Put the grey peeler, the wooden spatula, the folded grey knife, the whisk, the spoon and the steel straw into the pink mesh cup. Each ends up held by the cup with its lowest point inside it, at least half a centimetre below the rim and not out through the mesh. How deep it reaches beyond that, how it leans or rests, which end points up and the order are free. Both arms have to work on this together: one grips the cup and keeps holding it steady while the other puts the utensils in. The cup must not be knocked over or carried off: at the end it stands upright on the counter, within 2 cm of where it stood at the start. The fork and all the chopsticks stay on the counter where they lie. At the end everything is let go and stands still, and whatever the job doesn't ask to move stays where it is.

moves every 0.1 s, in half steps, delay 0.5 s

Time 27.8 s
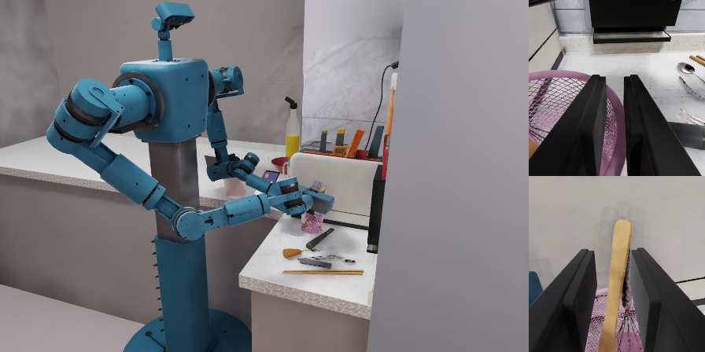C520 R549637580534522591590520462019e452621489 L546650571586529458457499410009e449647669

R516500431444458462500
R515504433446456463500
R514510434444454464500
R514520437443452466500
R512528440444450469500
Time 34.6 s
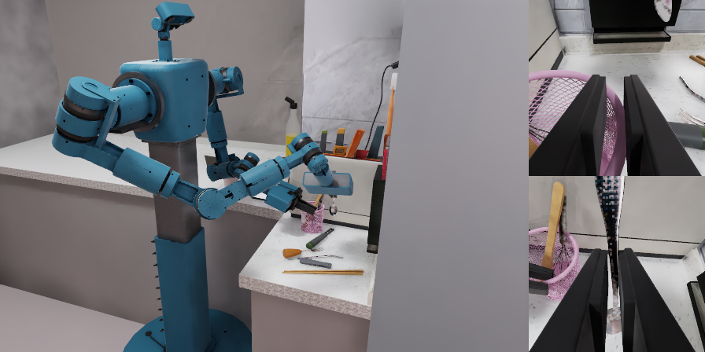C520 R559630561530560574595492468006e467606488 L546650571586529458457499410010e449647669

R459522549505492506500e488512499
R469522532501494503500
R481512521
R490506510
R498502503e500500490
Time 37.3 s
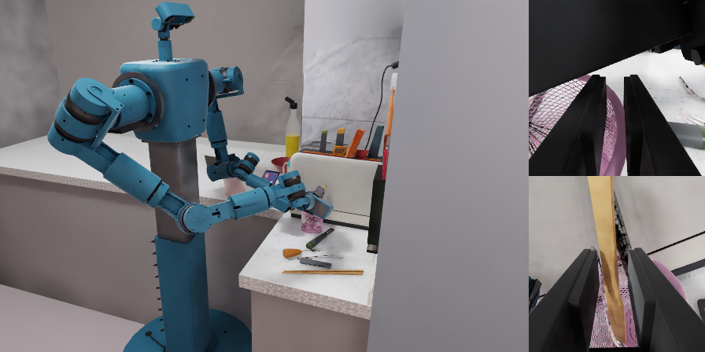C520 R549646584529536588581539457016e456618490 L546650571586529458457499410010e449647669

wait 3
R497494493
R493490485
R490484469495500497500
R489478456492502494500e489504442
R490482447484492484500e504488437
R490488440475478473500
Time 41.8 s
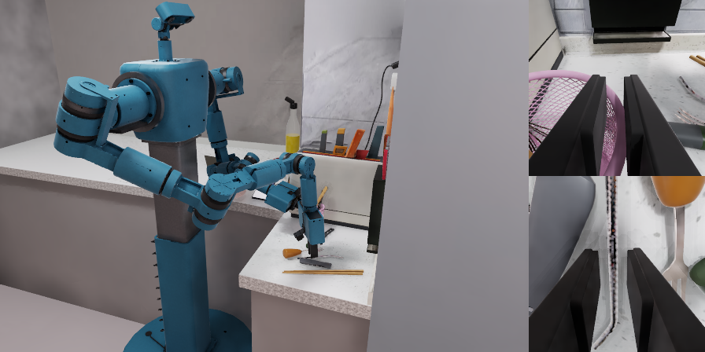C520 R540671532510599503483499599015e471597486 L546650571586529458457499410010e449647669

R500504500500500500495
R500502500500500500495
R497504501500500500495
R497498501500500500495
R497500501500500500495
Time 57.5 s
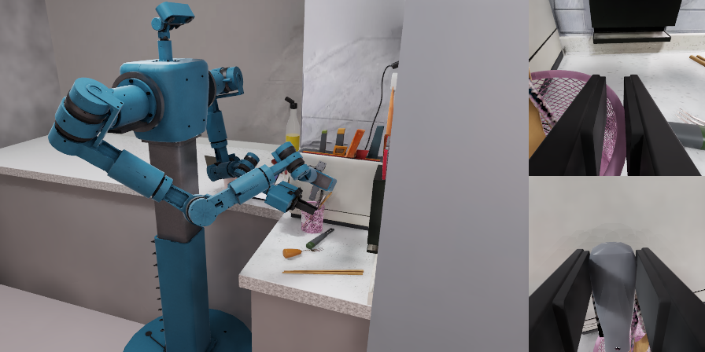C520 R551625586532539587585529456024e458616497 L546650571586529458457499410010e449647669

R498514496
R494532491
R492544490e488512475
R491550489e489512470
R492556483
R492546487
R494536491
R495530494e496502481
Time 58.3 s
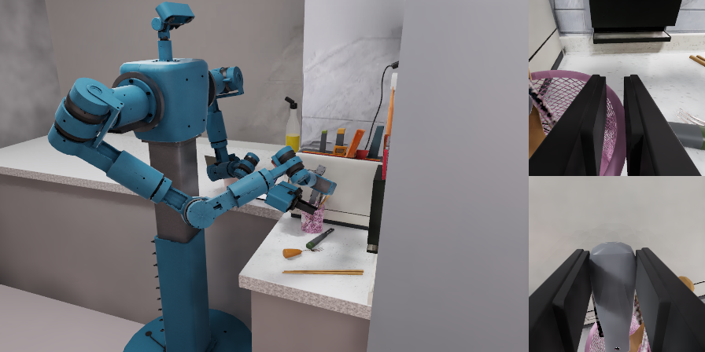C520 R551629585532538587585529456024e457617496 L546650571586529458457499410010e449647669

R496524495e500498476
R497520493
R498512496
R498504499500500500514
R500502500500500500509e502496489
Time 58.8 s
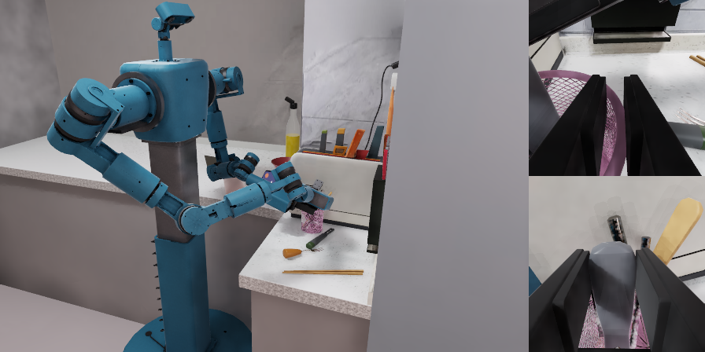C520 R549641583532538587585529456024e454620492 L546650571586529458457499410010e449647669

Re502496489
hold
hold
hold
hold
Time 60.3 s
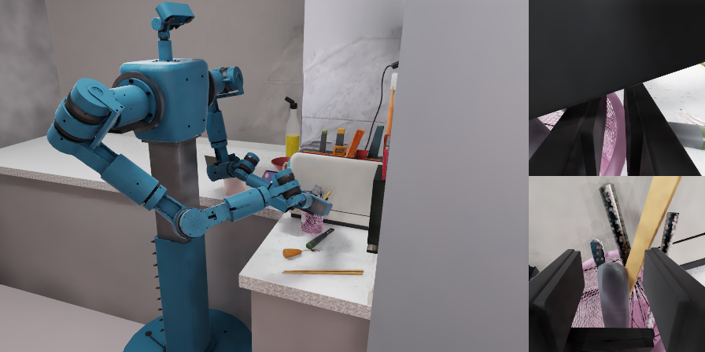C520 R548645581532539587585529456034e454620487 L546650571586529458457499410010e449647669

R497494469474470460500
R501498477468460451500
R503500478466456450500
R503500478466456450500
R503500478465456449500
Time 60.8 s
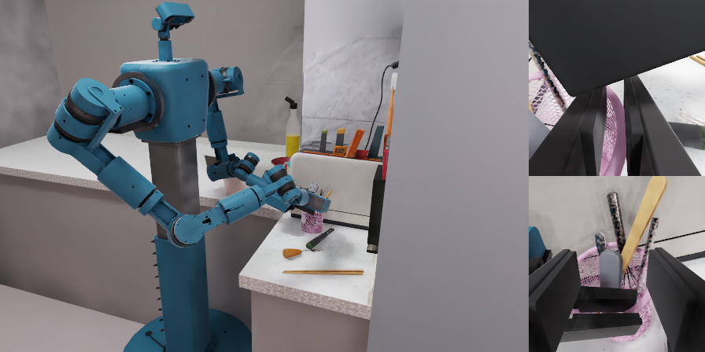C520 R545640573533541585589517458038e453620479 L546650571586529458457499410010e449647669

R504500481465452449500
R504502481463450451500
R505502479463448451500
R502508479462444452500
R502514482463444455500e524470521
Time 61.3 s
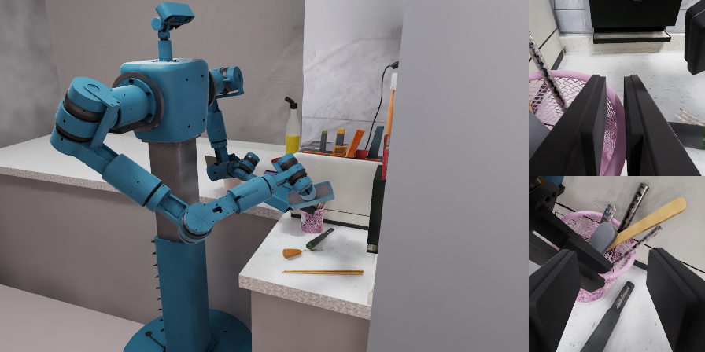C520 R544640568523552582595468494038e460611474 L546650571586529458457499410010e449647669

R502516482464442456500e520476528
R502518487463440458500
R503520485464438461500
R501520484464438464500
R502520482466438465500
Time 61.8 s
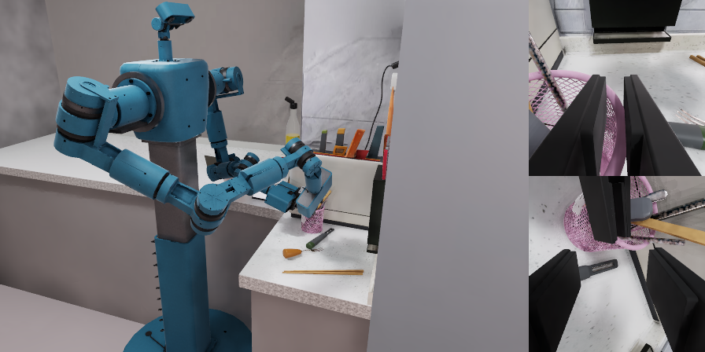C520 R545642561514573567551437558038e469598474 L546650571586529458457499410010e449647669

R502522482467438467500e505498525
R502522482468440469500e499508523
R501520488471440468500
R500526490475446473500
R500532490478454480500
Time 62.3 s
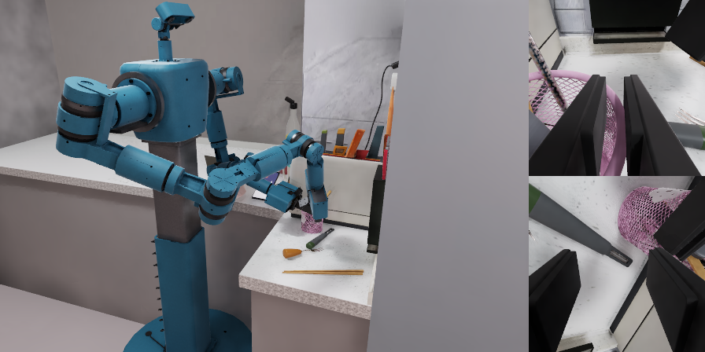C520 R545648556512588546481456588038e474591480 L546650571586529458457499410010e449647669

R497538498485470490500e490522518
R495542507492482497500e488526528
R495532511498492499500
R497522508
R499512502
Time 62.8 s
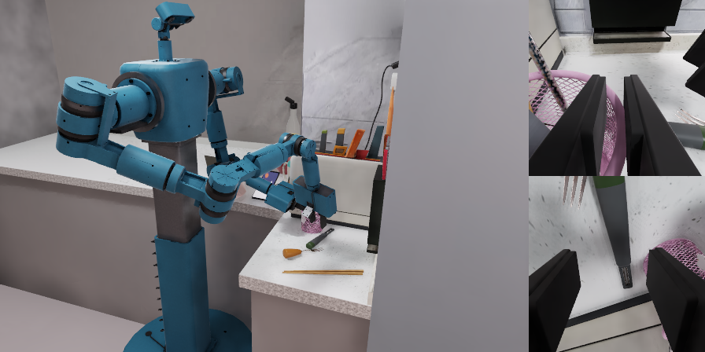C520 R546653553518594530430491571038e475591483 L546650571586529458457499410010e449647669

hold
hold
hold
R499506504
R500514507
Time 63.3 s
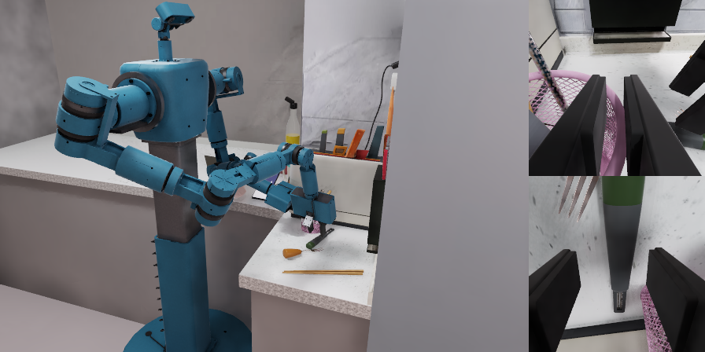C520 R546662553519595526419500559038e473595487 L546650571586529458457499410010e449647669

R500524510
R500530510
R499528509
R500526507
R499520504
R499514502
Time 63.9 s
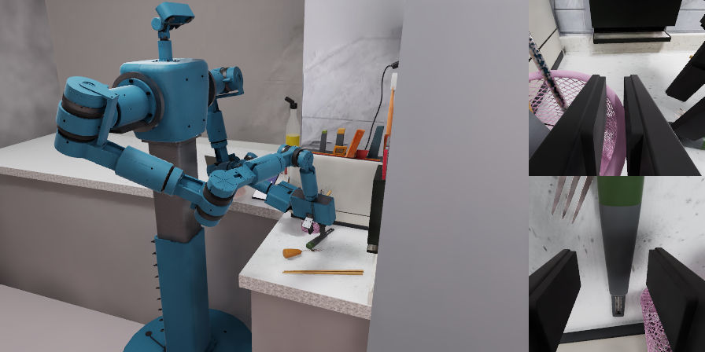C520 R546664554519595526419500559038e472596489 L546650571586529458457499410009e449647669

R500510500
R498508499
R498504499500500500495
R500504500500500500495
R500502500500500500493
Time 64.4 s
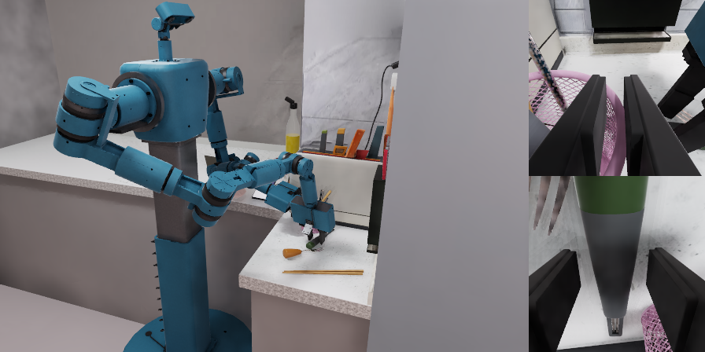C520 R546671556519595526419500559038e471598492 L546650571586529458457499410009e449647669

R500500500500500500493
R500500500500500500493
R500502500500500500493
R500500500500500500493
R500500500500500500493
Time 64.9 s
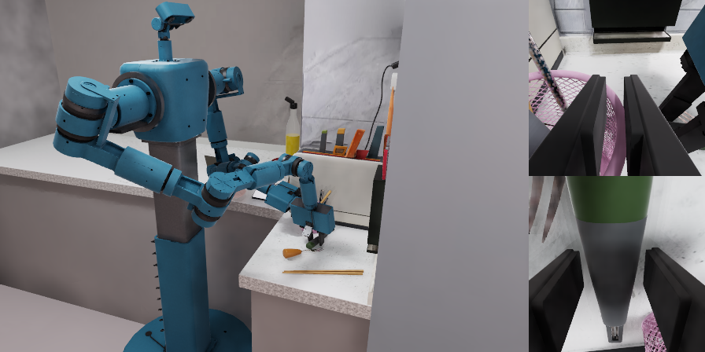C520 R546672556519595526419500559033e471598492 L546650571586529458457499410009e449647669

R500500500500500500493
R500500500500500500495
R501496498500500500495
R500490500500500500506
R507476490
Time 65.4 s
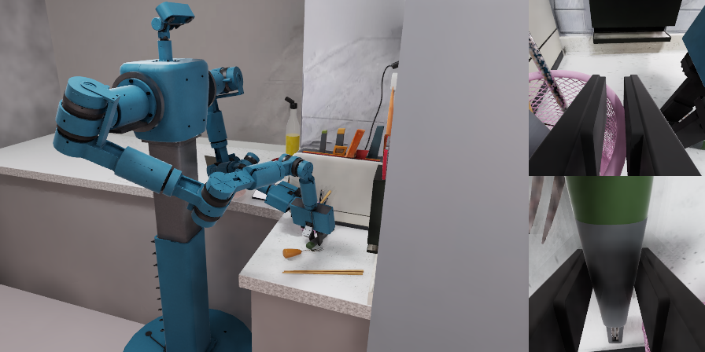C520 R546672556519595526419500559024e471598492 L546650571586529458457499410009e449647669

R514464483
R521456480503512502500
R522450481507522505500
R518450495513538509500
R512452511519552515500
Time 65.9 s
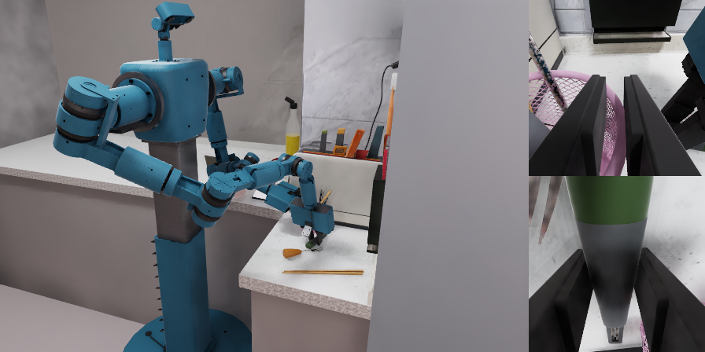C520 R546672556518595526419500559023e471598492 L546650571586529458457499410009e449647669

R505454521525558520500
R505456528529564522500
R505458528530564523500e494512508
R504456529530564523500e491518506
R504456529534564525500
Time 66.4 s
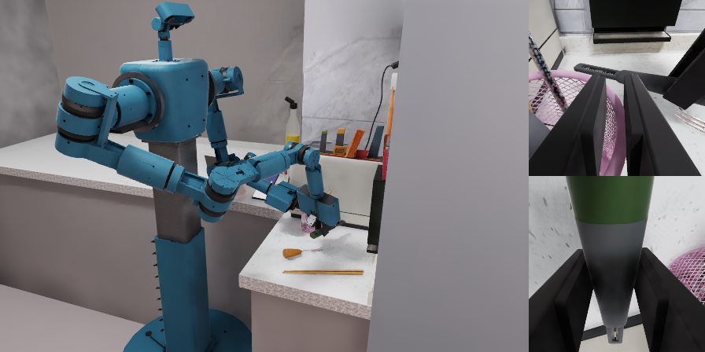C520 R550660552518594528436490576023e474594489 L546650571586529458457499410009e449647669

R505458528535564527500
R506458526536564529500
R508458527536562532500
R509458526537560535500
R509458526538558536500
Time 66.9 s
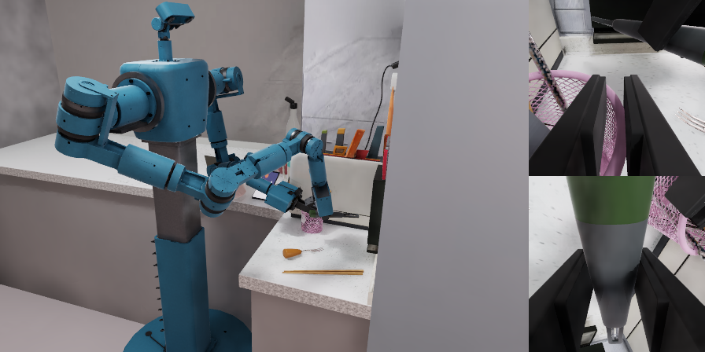C520 R552647559520588542498457590023e473595490 L546650571586529458457499410009e449647669

R512458525536556539500
R512458525537554542500e502498501
R512456525537554542500e504494498
R513458521533552544500
R514456522532548546500
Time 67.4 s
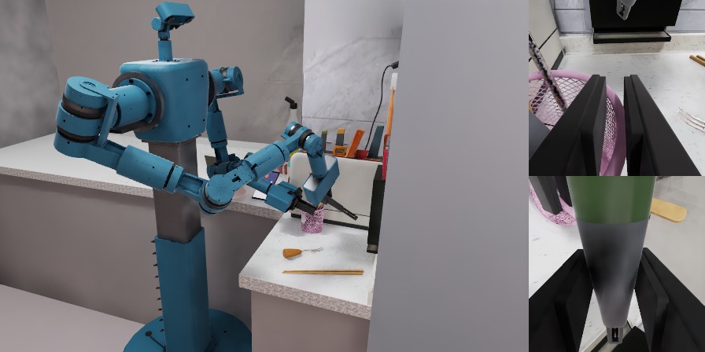C520 R554635566525578558563442552023e471599490 L546650571586529458457499410009e449647669

R515456525532546546500
R515458525527546545500
R512460525524544546500e513476506
R503474534518532537500e512476508
R497490537511522530500
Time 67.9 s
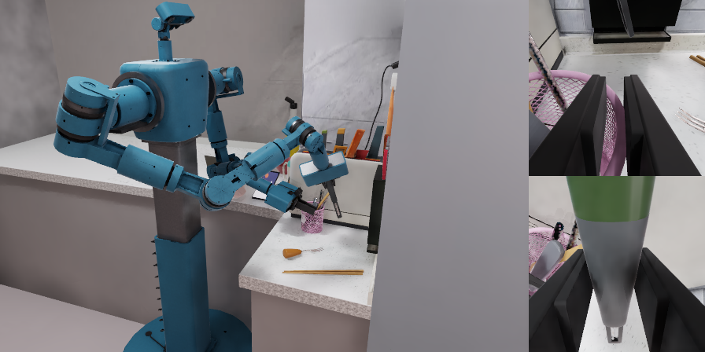C520 R557624573528567569595470491023e471599492 L546650571586529458457499410009e449647669

R481506545505510521500
R470520547500498510500
R476520535
R485514521
R492506512
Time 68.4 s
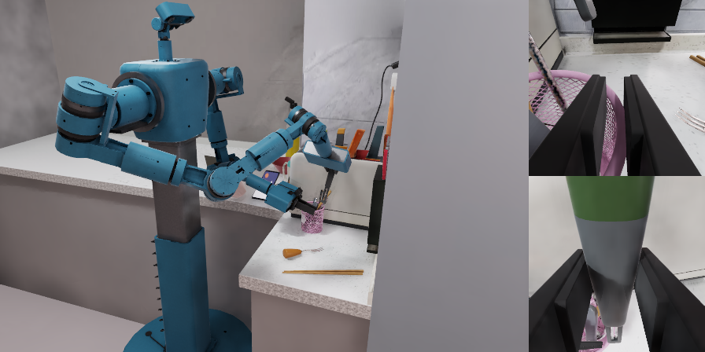C520 R560614580529562573586516452023e474594496 L546650571586529458457499410009e449647669

hold
hold
hold
R499506497
R497512493
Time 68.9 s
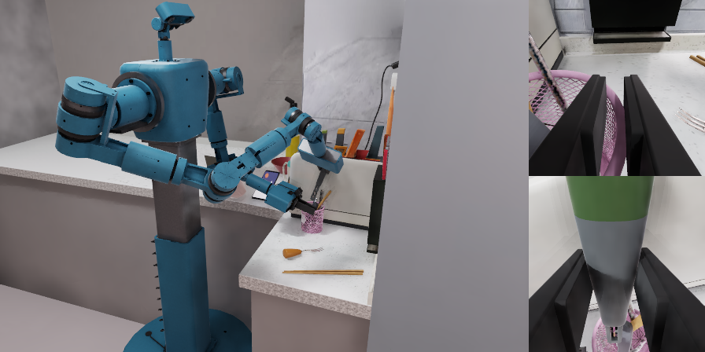C520 R555618590525563573584523451023e474593498 L546650571586529458457499410009e449647669

R493526488
R491538484
R492548480
R493552478501498498500
R495546482
R497538483
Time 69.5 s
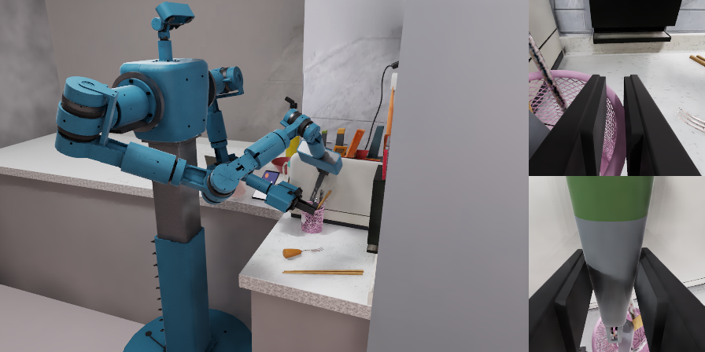C520 R554620589525564573584523451023e473595498 L546650571586529458457499410009e449647669

R496530488
R497524491
R497516493
R498510496
R498506499500500500514
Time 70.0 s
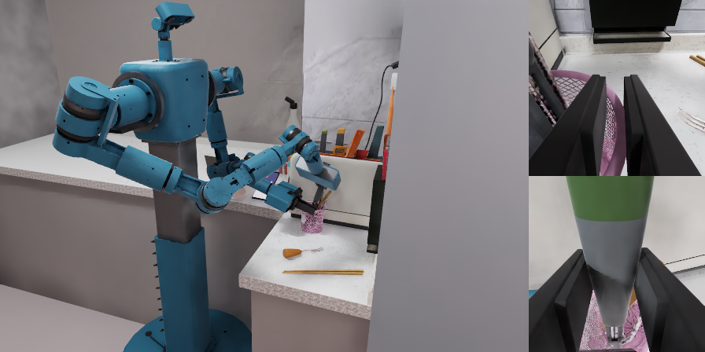C520 R553631584525563574585522452023e469602495 L546650571586529458457499410009e449647669

R500502500500500500509
hold
hold
hold
hold
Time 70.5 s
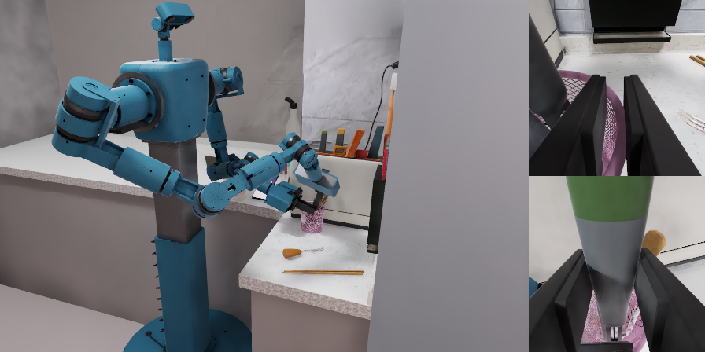C520 R552636583525563574585523452027e467605494 L546650571586529458457499410009e449647669

hold
hold
hold
hold
hold
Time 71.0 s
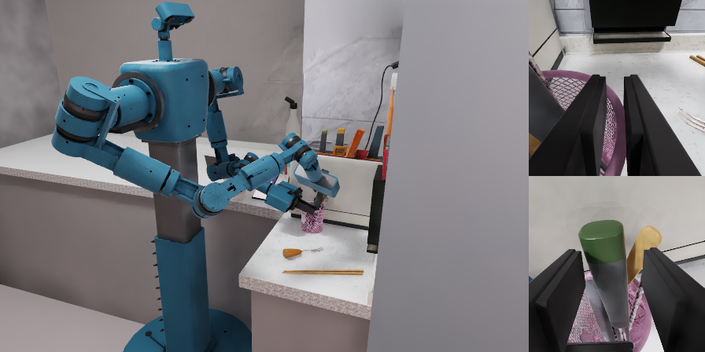C520 R552636582525563574585523452033e467605494 L546650571586529458457499410009e449647669

R498494496
R497488491
R493478478
R489470470
R487466459
R485468448
R484476443
R484482443
R488490458e484518481
R492494473e488518497
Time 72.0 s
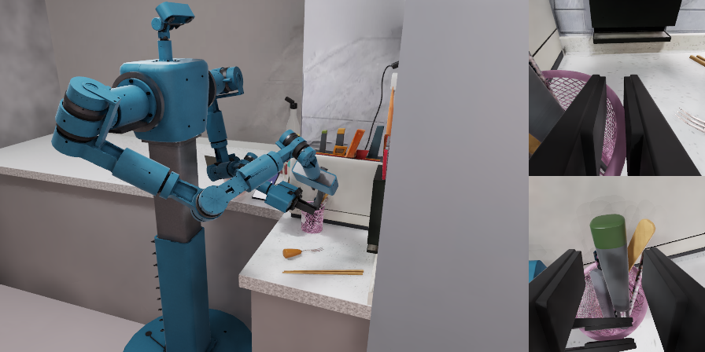C520 R550633579525563574585523452033e467606490 L546650571586529458457499410009e449647669

R495498489
hold
hold
hold
L500500500500500500514
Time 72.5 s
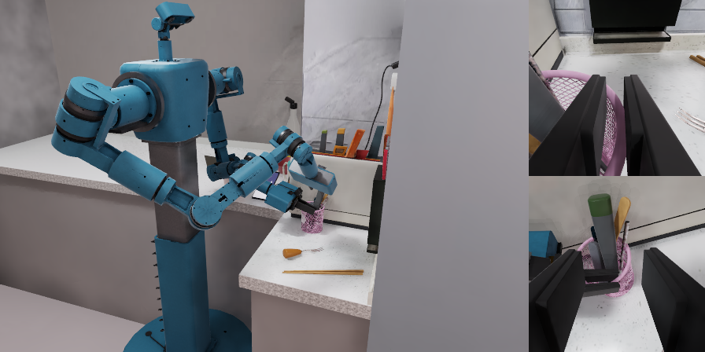C520 R546626564525563573585522452033e464608480 L546650571586529458457499410009e449647669

L500500500500500500514
L500500500500500500506
hold
hold
hold
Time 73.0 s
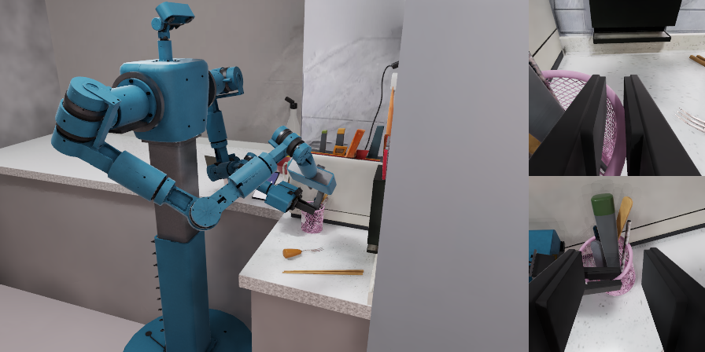C520 R545626563525563574585522452033e463609480 L546650571586529458457499410013e449647669

L499494502
L496490502
L485482507502500501500
L476474510
L468470515503500507500
L463470518503500509500
L472476512501500506500
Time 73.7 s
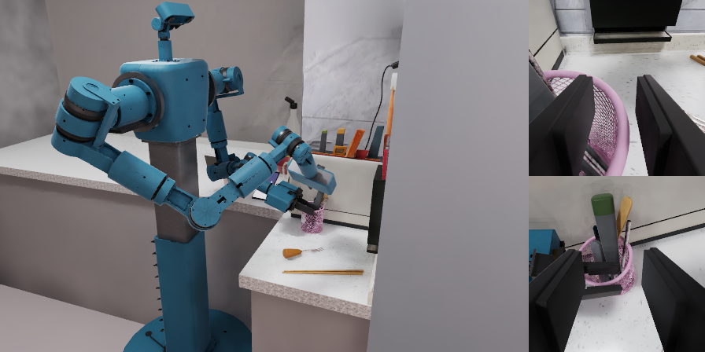C520 R545626563525563574585522452033e463609480 L546650571586529459457499410023e449647669

L480488508502500504500e515502506
L491494503e520502506
L501494498
hold
hold
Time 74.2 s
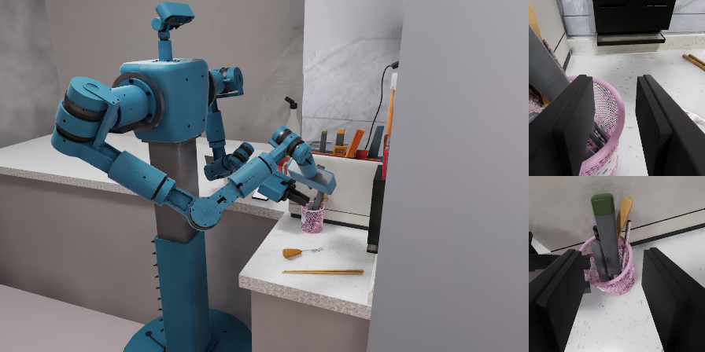C520 R545626563525563574585522452033e463609480 L538643575585534459457500410023e446647669

hold
hold
hold
hold
hold
